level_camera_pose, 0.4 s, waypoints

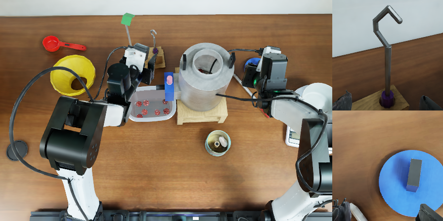R 282 812 441, 5 67 74, 98 10 -15, 41. L -70 773 479, 38 21 90, 92 -2 -38, 55. Camera 898, -1 94 35, 100 1 0
R571703360505567574598510485041 L483693370538521590592498462055

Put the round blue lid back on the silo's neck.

R576708361527566570594499465042 L483689369538518591592499462055
